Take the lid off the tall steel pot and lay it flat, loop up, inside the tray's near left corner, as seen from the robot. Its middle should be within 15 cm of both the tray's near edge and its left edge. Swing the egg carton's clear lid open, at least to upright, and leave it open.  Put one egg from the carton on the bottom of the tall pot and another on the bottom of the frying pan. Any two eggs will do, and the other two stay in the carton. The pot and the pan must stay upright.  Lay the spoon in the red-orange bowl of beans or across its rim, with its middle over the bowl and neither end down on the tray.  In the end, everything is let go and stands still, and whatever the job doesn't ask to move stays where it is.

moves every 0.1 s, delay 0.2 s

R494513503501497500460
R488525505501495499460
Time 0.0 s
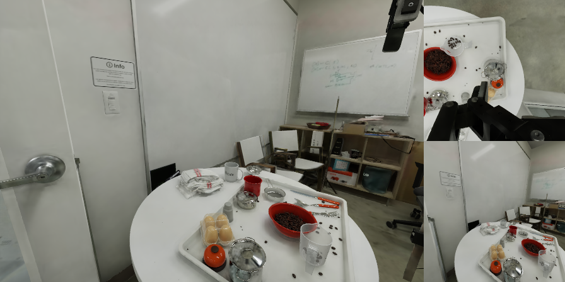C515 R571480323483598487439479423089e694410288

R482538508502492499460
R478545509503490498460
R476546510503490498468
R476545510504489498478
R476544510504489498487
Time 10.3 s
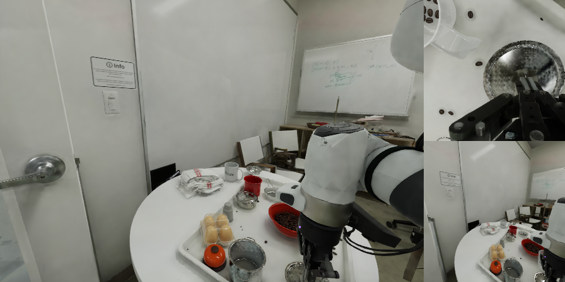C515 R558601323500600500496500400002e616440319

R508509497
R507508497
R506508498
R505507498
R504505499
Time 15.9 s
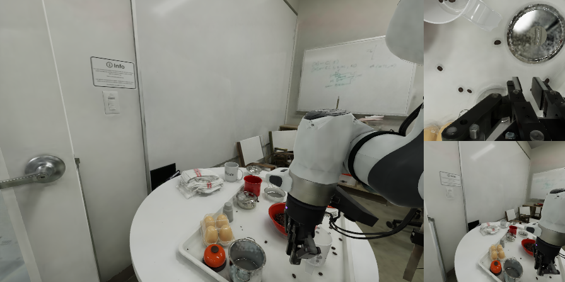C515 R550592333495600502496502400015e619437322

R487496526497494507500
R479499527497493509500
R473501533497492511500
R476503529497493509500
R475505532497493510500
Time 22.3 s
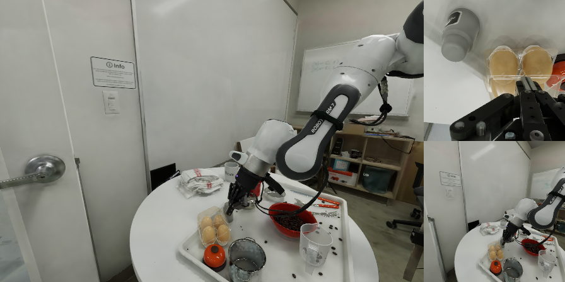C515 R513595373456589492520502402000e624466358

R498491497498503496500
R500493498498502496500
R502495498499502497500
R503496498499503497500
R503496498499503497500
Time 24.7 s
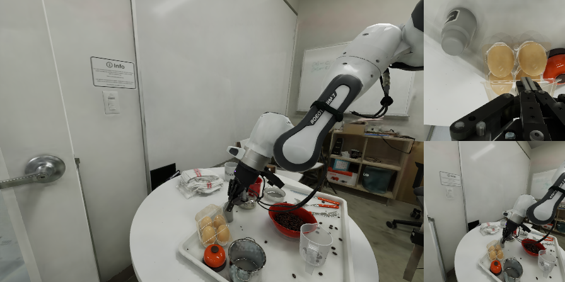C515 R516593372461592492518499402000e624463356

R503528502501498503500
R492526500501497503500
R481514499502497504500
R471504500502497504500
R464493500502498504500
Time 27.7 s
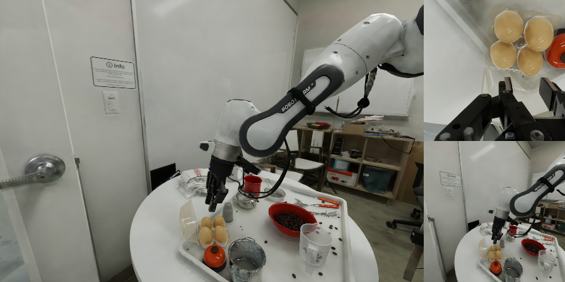C515 R500587370478597493533500406043e614468346

R515504520507475488500
R513505520507475488500
R509512518507474491500
R505521516506473493500
R501529512505477496500
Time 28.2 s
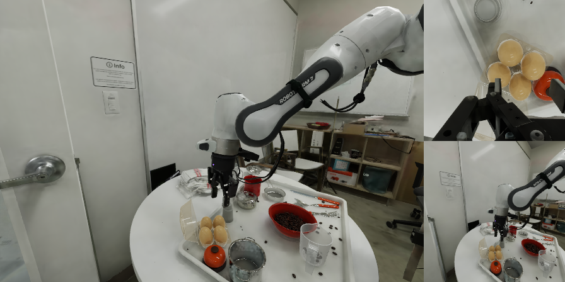C515 R508585374495600496559500419060e614467346

R498532511503481497500
R496531510502485499500
R495527510502488499500
R495524510502489500500
R495519510502492500500
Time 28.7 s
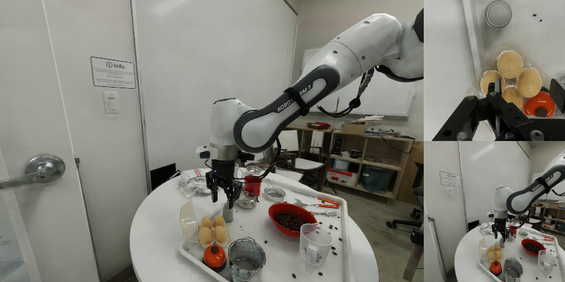C515 R510591375500600498576499435060e612471345

R495518509502492500500
R495519509501492500500
R495520508501492500500
R496518508501493500500
R496516508501495500500
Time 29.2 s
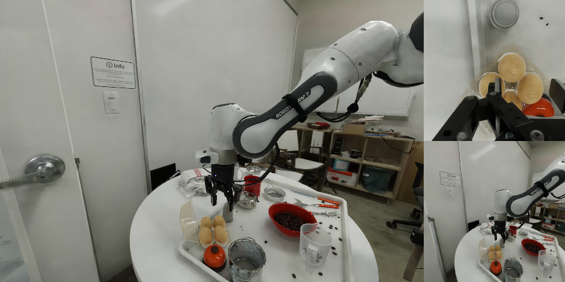C515 R510594376500600499581499441060e612474345

R496513508501496500500
R496512508501497500500
R496511507501497500500
R496512507501497500500
R496511506
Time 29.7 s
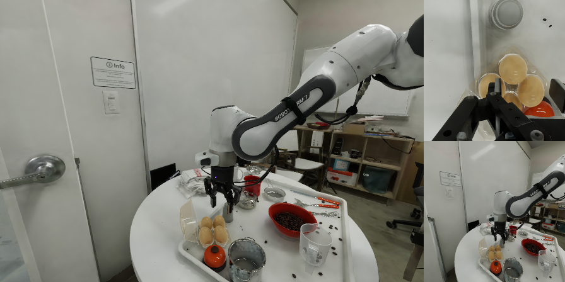C515 R510595376501600499582499443060e611476345

R495507505
R495502503
R496498502
R498496500
R500496499
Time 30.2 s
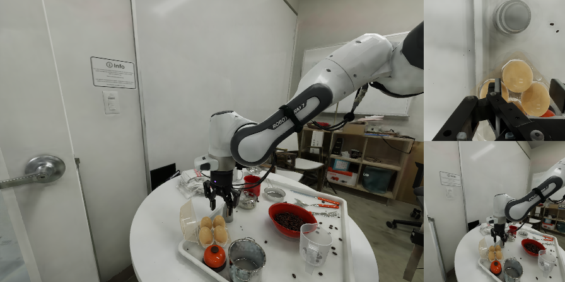C515 R509599378501600500583499445060e611480345

R501498499
R502499499
R503499499
R502499500
R502499500
R502499500
R502499500
R502499500
R502499500
R502499499
R502499500
R502499499
R502499500
R501508500
R499517501
R499525501
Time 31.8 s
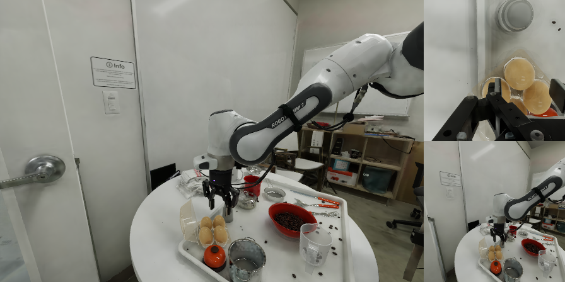C515 R508598377501600500584499445060e610481345

R497532502
R495532503
R492529504
R489523505502500503500
R487517505503500503500
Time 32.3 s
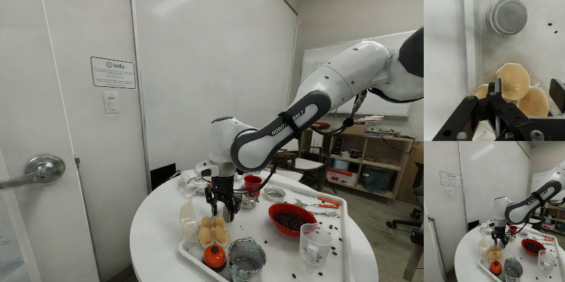C515 R511605376503600498583497445060e610483345

R486513505503499503500
R486510505503499503500
R487509505503499503500
R488509505502499503500
R488509506502500503500
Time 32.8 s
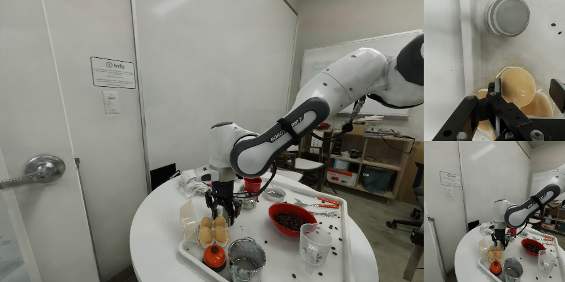C515 R511608376503600498583496444060e610487345

R489509505502500503500
R490505505502500503460
R493501504501500502460
R496498504501500501460
R498496503500500501460
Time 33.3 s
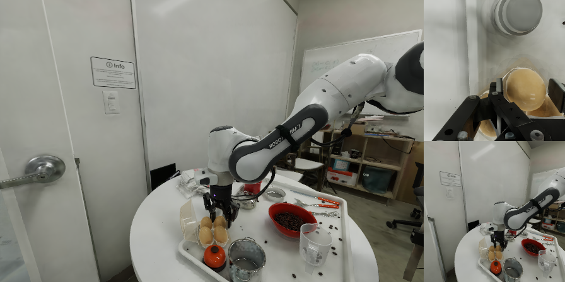C515 R509611377501600500584499445052e609490344

R501498501500500500460
R502499499499500500460
R502499499499500500460
R502499499
R502499499
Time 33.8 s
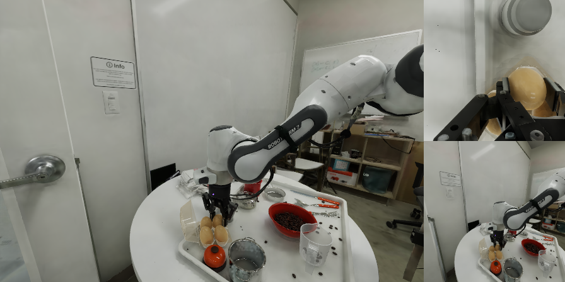C515 R508610378500600500584500445043e609491344

R502499499
R502499499
R503493498
R504487497
R505471496
R506457495
R509442489
R512433482
R518439469499505498490
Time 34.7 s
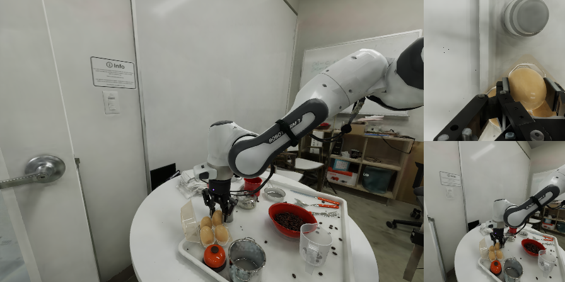C515 R507605379499600501584502446043e610486344

R525449458499510497490
R529467452498518497490
R530481452498523498490
R530490456499527498490
R529494460500529499490
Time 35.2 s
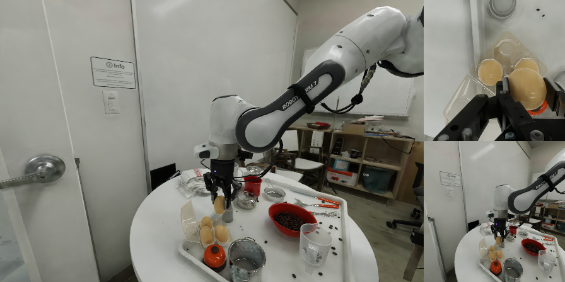C515 R510587368499600500578501437043e613466343

R527494462501530499490
R526492463501530499490
R526491463501531498490
R525490464501531498490
R524492465502530499490
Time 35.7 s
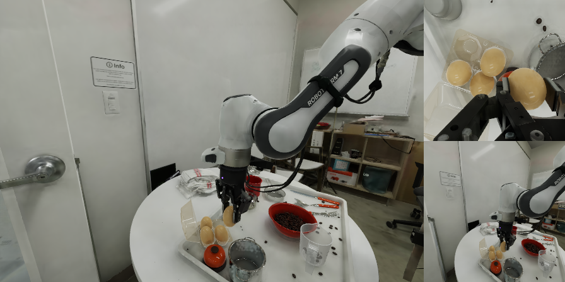C515 R516587356499600499555499417043e614457339

R522494468502527499490
R519495476502520499490
R516499482501514499490
R513503488501510499490
R510505490501508500490
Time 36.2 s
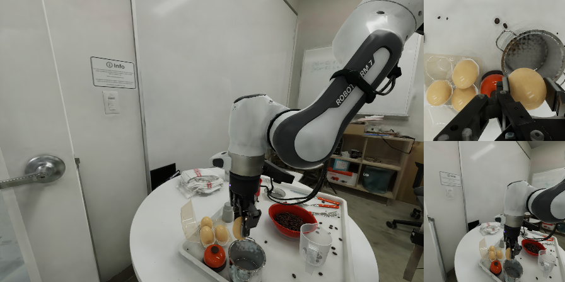C515 R522588344500600499527499404043e614450333

R508506491501507500490
R506505491501506500490
R505505491501504500490
R504506491501504500490
R503507492501503500490
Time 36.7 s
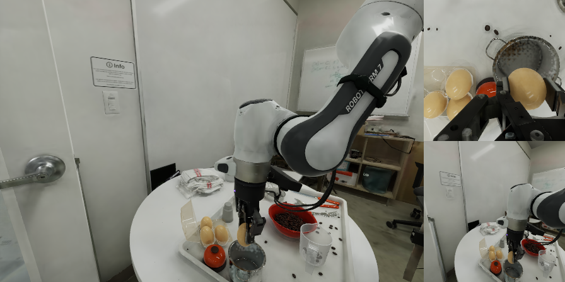C515 R525590343500600499523499403043e614450332

R502506493501503499490
R501505494
R500503495
R500502496
R500502496
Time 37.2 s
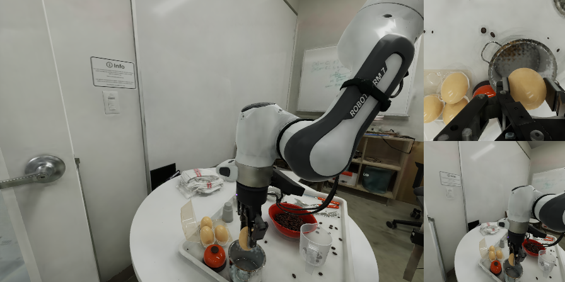C515 R526592342500600500522500403043e613450331

R499501496
R499501497
hold
hold
hold
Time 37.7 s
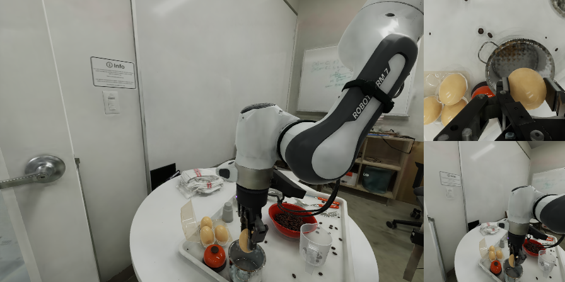C515 R526592340501600500520500402043e613450330

hold
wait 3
R499505500
R499510500
R499525501
R498537501
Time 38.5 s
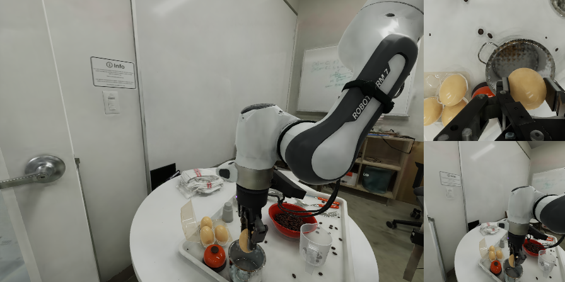C515 R526593341501600501520500402043e613451330

R497542501
R496541501
R495533501
R495524502
R494515503
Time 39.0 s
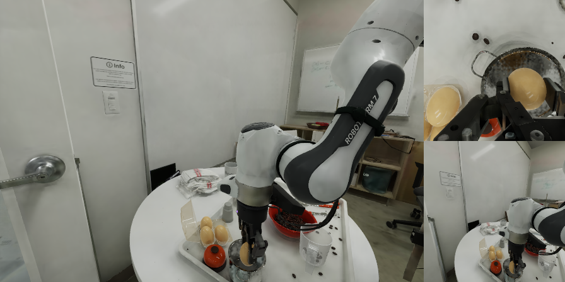C515 R527604340501600499519499402043e610458331

R495509503
R496505503
R497503502
R497502502
R498502502
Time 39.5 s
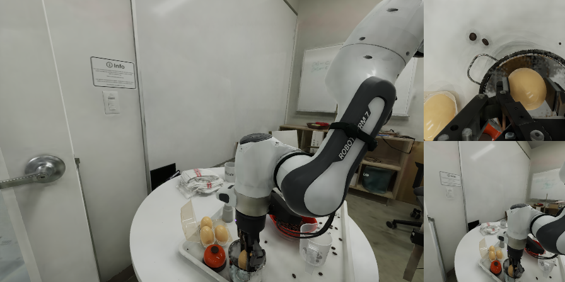C515 R526609340501600499519499402043e608462331

R498502502
R499502502
R500502501500499500514
R500501501500500500509
R500500501500500500509
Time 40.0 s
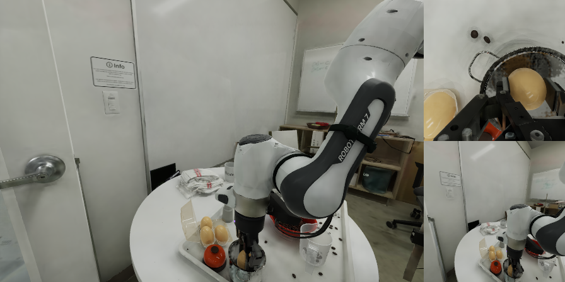C515 R525610341500600500520500402043e607463331

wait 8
R502493499
R503487499
R503472499
R504458498
R505445498
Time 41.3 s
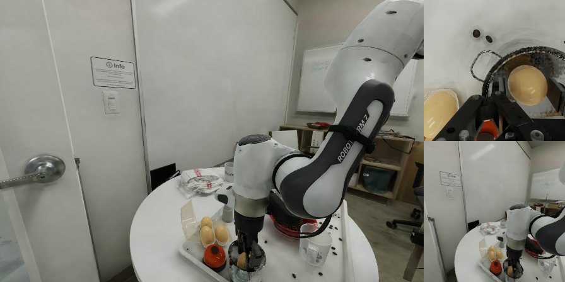C515 R525609341500600501520501402052e608461331

R509437498
R505441509
R500448519498500497500
R494466528498500497508
R488483533497499498508
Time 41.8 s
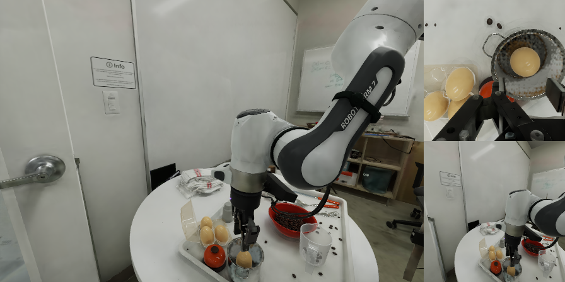C515 R521593345498600502519503402052e611454331

R483495535496498498505
R480507532496498498500
R479514527496498498500
R480517521496498499500
R484514511495498499500
